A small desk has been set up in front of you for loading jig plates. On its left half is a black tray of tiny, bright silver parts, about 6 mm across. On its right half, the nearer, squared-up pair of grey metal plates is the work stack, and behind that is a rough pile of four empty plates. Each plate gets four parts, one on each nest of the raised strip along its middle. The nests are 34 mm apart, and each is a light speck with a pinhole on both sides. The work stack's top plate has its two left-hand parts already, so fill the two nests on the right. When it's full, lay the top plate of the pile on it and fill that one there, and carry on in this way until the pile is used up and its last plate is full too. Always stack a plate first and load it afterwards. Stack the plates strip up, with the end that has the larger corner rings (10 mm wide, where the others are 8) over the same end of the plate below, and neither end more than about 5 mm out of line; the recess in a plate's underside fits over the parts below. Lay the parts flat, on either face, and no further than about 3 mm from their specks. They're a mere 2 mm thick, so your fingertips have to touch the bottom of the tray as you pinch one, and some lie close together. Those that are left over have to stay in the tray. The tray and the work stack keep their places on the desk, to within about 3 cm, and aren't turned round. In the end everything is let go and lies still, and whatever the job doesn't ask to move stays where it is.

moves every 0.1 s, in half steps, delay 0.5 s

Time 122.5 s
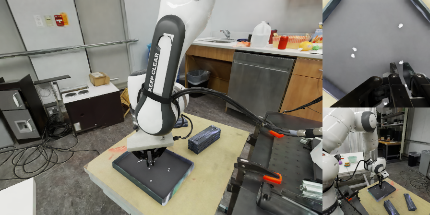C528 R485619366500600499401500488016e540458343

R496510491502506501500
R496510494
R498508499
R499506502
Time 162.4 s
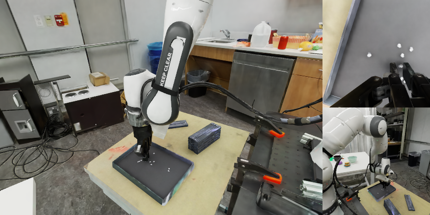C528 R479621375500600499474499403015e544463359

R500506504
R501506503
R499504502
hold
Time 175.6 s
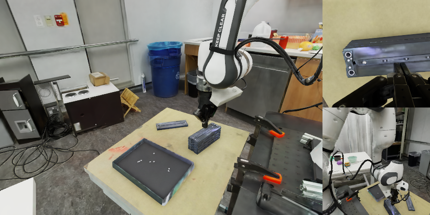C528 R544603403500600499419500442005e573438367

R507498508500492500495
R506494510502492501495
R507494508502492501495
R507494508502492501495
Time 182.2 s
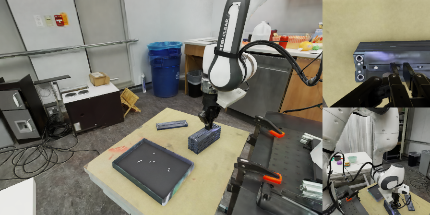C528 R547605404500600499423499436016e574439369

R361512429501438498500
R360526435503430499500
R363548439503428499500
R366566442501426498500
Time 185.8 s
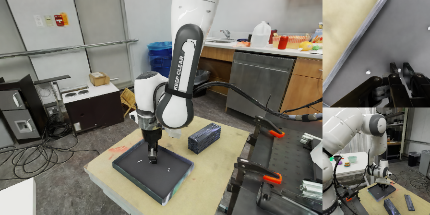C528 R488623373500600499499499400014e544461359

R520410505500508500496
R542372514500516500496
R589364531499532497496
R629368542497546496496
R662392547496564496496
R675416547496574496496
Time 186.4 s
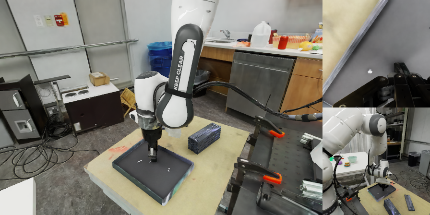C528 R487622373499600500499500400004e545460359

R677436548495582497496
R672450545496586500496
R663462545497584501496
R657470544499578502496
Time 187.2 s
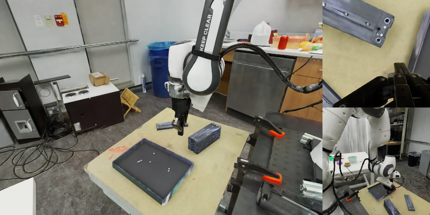C528 R518603391500600500453500412004e564440361

R520516492499518502496
R510520489497514501496
R507514490497512501496
R505508494498510499496
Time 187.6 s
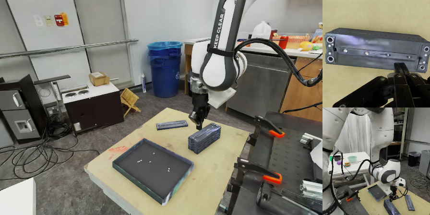C528 R537603399500600500429500429004e570438365

R502500496500510500496
R501498498500510500496
R501496498500510500496
R501496498500510500496
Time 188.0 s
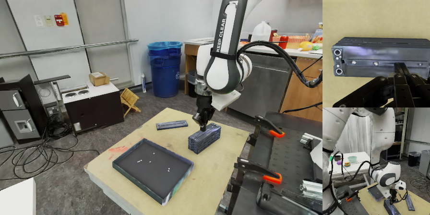C528 R541606399500600500426500433004e570440367

R501498498500508500496
R500500496
R500502496
R500502496
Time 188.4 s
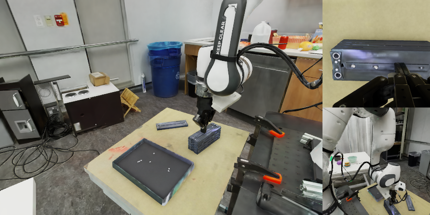C528 R541607398500600500425500434004e570441368

R502504496
R503506499
R503506499
R503504499
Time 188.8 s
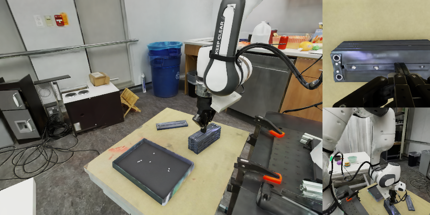C528 R541607399500600500423500436004e570441368

hold
hold
hold
R502500501
R500498500
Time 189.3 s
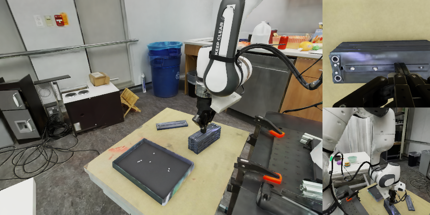C528 R541608398500600500423500437004e569441368

R500498500500498500514
R500498500500498500512
R500496500500498500511
hold
R498468499
R498438499
R456426480
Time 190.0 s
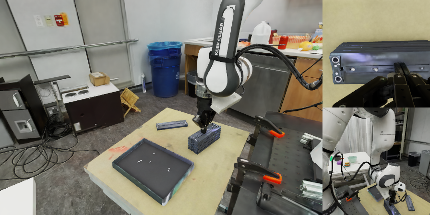C528 R541608398500600500422500437009e569441368

R418420455
R379436429
R355456414
R346480414
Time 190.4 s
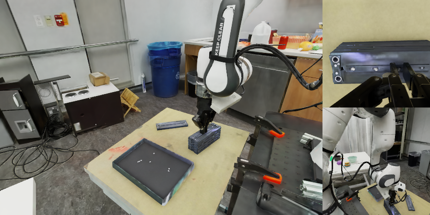C528 R541607399499600500422500437016e569440367

R347498422496504496500
R351520430496504496500
R353538436496504496500
R363570443496504496500
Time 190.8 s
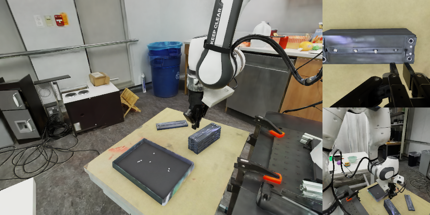C528 R528599394498600501424499435016e569436360

R371594449496504496500
R404610463496504494500
R431614477496504494500
R462600492498506495500
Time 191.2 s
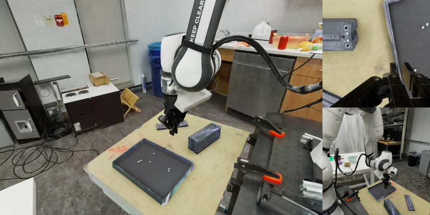C528 R505597382497600501424499435016e560437351

R478582505499506497500
R486558511
R490542511
R492524507
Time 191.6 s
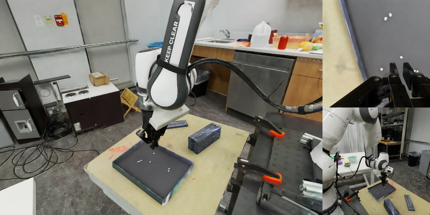C528 R487607373497600500424498435016e549448349

R491514504
R494508504
R494504504
R495504502
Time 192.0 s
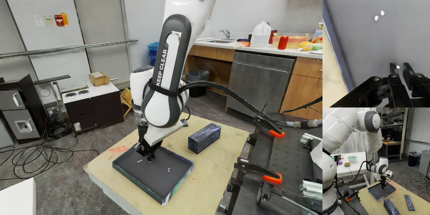C528 R485619372499600500424499436016e542458350

R496506503
R496506503
R499506502
R500506500
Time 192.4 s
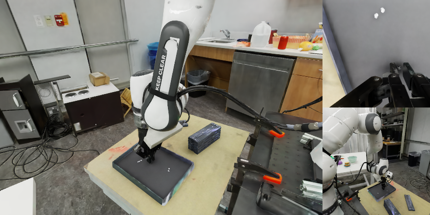C528 R484621372499600500423499436016e541460351

R500506500
R500506500
R500506500
R500506500
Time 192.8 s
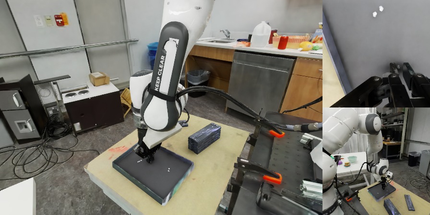C528 R484621373499600500423499437016e541461351

R500506500
hold
hold
hold
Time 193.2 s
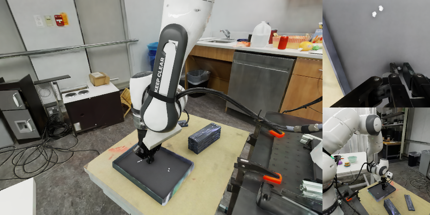C528 R484622373499600500422499437016e540462351

hold
R500502500500498500484
R500502500500498500484
R500504500500498500487
R500502500500498500495
R500478500500498500495
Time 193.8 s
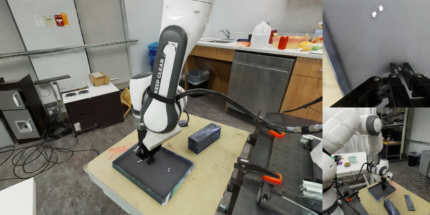C528 R484623373499600500422499437016e540462351

R500452500500498500495
R517412506
R537376512
R582366523
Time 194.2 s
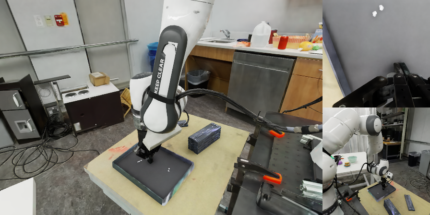C528 R484623373499600500422499437005e540462351

R624368533496498494495
R660392542496498494495
R680414547496496494495
R684436547496496496495
R681450545496494498495
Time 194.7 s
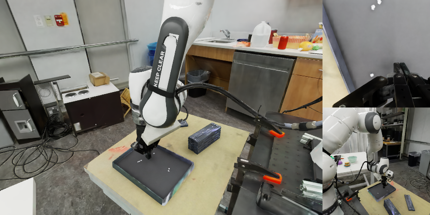C528 R482616375497600501422498437005e543457351

R667464541498494499495
R658472536498494499495
R628484526499494502495
R605494519499492502495
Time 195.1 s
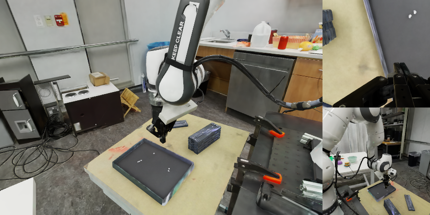C528 R500605383499600501421500438005e554445353

R571504506499492502495
R544510497500492500495
R521514493500492500495
R512516490500492500495
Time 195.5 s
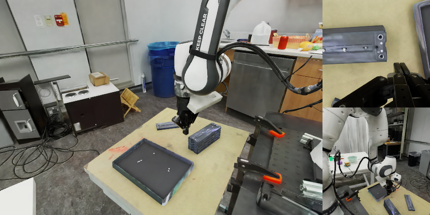C528 R523603391500600500421500439005e563439359

R508512493498492499495
R507506495498492499495
R504500497500492500495
R503498499499492502495
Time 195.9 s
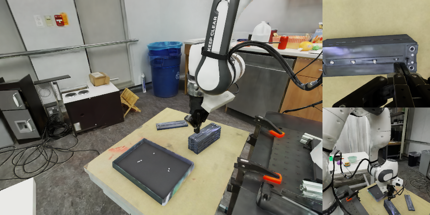C528 R533605394500600500420500439005e566439362

R503496499499492502495
R504498497500492500495
R505498498500494500495
R504500500
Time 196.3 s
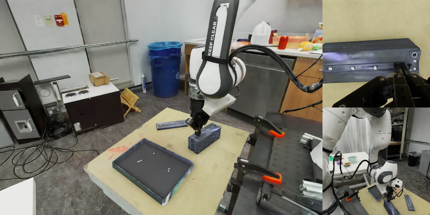C528 R534607393500600500420500439005e565441364

R506502501
R506502501
R506504501
R506504501
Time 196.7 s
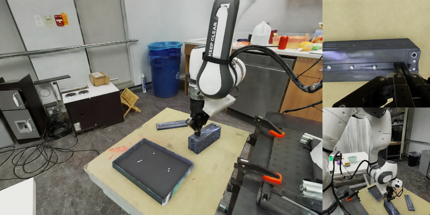C528 R533607393500600500422500438005e565441364

R505502503
R505502503
R504500502
R503500504
R503500504
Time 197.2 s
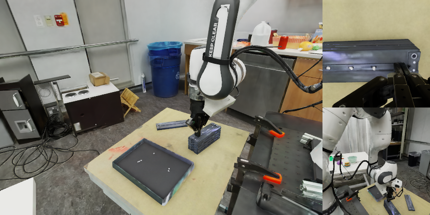C528 R533608393500600500422500437005e565441364

R504498502
R504500502
hold
hold
hold
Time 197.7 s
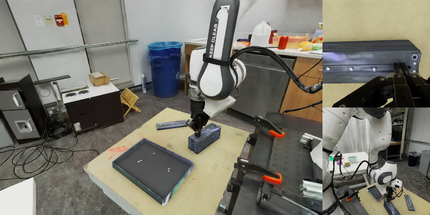C528 R534608393500600500422500437005e565442364

hold
hold
R499498497499500502514
R499498497499500502511
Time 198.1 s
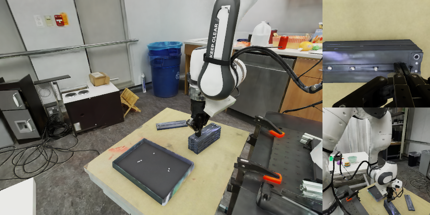C528 R534608393500600500423500437005e565442364

R499498497499500502510
hold
R500470496
R500442496
R496414507500510500540
